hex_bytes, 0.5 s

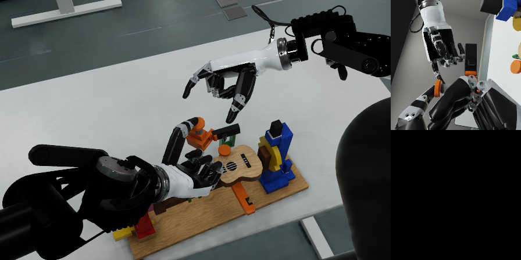R 23 585 462, -60 12 -79, -78 14 61, 87, tips -47 103 183, -42 203 190, -52 124 145, -72 130 134, -91 136 124. L 4 610 425, 16 -1 99, 20 98 -2, 62, tips 51 98 185, 53 193 195, 55 125 144, 76 130 135, 96 133 126. Camera 858, 0 82 58, 100 0 0

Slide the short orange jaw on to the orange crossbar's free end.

7FF7926C57337F57D80408008008008008008008008008008008008008008008008C08B77757A38C381DCEB800800800800800800800800800800800800800800800
